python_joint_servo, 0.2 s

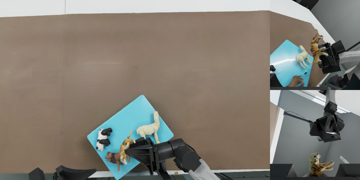R joints 44 114 66 67 -55 -95, 304 41 284, -18 97 19, -32 -24 92, 23. L joints -39 58 56 -14 16 -36, 216 138 291, 54 -80 -26, -54 -56 62, 48. Camera 409 8 865, 14 1 -99, -2 -100 -1
right.servo_j([0.764, 1.985, 1.153, 1.166, -0.963, -1.660])
right.gripper.move(0.023)
left.servo_j([-0.687, 1.012, 0.974, -0.237, 0.283, -0.622])
left.gripper.move(0.048)

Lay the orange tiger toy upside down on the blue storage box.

right.servo_j([0.789, 2.050, 1.264, 1.190, -1.013, -1.754])
right.gripper.move(0.000)
left.servo_j([-0.664, 0.987, 0.957, -0.231, 0.325, -0.659])
